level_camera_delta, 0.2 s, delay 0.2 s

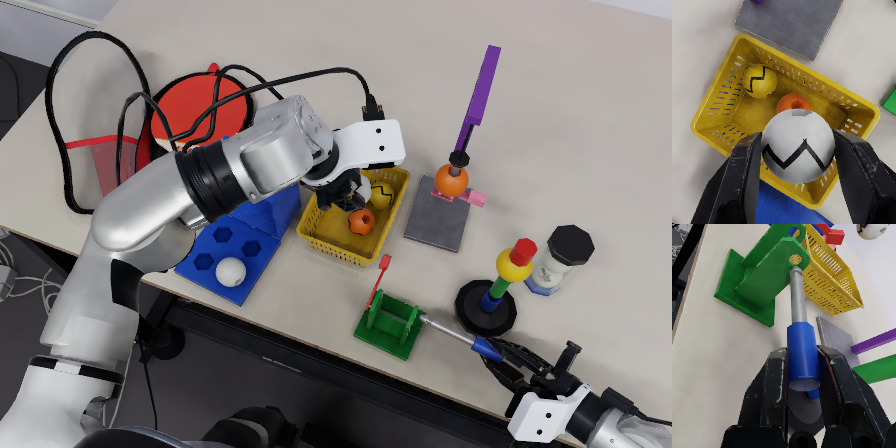R 180 611 165, -67 32 67, 31 -70 65, 16. L 24 552 348, 41 89 20, 14 16 -98, 40. Camera 687, 0 88 48, 100 0 0

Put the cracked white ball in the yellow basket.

R500500500500500500484 L491540531501485496494
